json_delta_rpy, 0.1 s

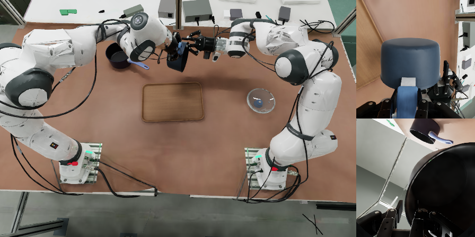R 585 -39 290, 7 100 6, -90 9 -43, 25. L 474 -21 334, 35 -40 -85, 86 -22 46, 36. Camera -224 -22 1153, 38 0 -93, 2 -100 1

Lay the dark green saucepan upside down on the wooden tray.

{"right": {"position": {"x": 0.7, "y": -0.4, "z": -0.3}, "rotation": {"roll": -0.1, "pitch": -0.1, "yaw": 0.0}}, "left": {"position": {"x": -0.2, "y": -0.1, "z": -0.5}, "grip": 0.00}}
